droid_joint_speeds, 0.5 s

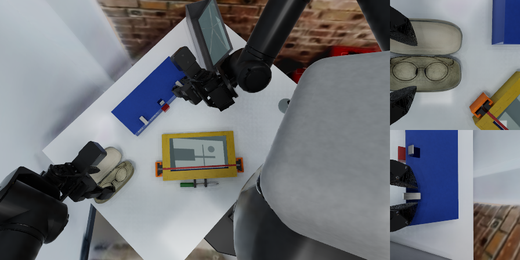R joints 86 -150 -43 -123 -123 -32 -62, 434 -85 80, 59 1 -81, 0 -100 -1, 24. L joints 67 124 34 -105 40 25 -40, 385 301 63, -9 -17 -98, -100 2 8, 69. Camera 183 100 854, 13 -14 -98, -72 -69 0

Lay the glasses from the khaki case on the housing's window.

[-0.08, 0.05, -0.02, -0.09, -0.03, 0.03, -0.03, 0.68, 0.14, 0.05, 0.02, 0.09, 0.00, -0.06, 0.07, 0.24]
